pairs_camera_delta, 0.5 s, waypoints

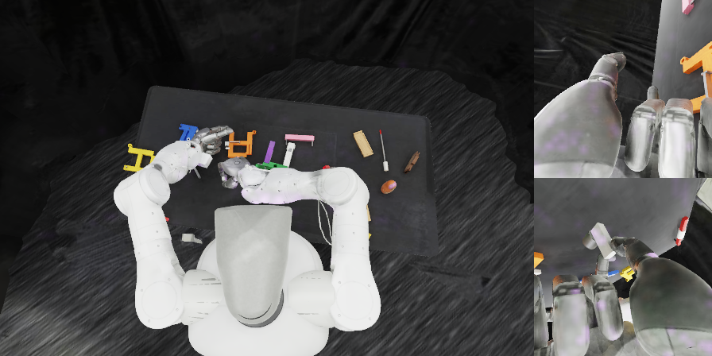R -166 4 1266, -37 35 86, 18 94 -31, 14, tips -41 -84 195, -41 -105 196, -24 -78 98, -3 -82 92, 18 -87 80. L -145 -179 1292, 97 -19 14, -18 -23 96, 52, tips -50 63 200, -49 125 200, -25 75 101, -5 78 96, 15 80 86. Camera 1288, -1 -30 -96

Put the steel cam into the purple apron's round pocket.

R: position x=+44 y=-37 z=-77 rotation rx=-12.7 ry=-4.6 rz=+29.8 grip=-14 thumb thumb_x=+0 thumb_y=+0 thumb_z=+0 ring ring_x=+0 ring_y=+0 ring_z=+0 | L: rotation rx=-0.1 ry=+0.0 rz=+0.0 grip=+3 thumb thumb_x=+0 thumb_y=+0 thumb_z=+0 little little_x=+0 little_y=+0 little_z=+0
